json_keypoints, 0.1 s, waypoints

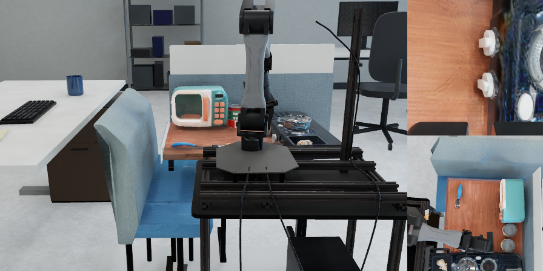R 302 -95 53, 26 -18 -95, 6 -98 21, 0. Camera -1112 144 446, 96 -1 -29, -1 -100 0
{"arm": {"points": [270.5, -73.4, 167.0, 301.1, -85.7, 51.2, 302.4, -105.2, 55.3]}}

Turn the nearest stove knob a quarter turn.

{"arm": {"points": [262.5, -78.8, 152.1, 285.6, -90.3, 34.5, 286.7, -109.9, 38.3]}}
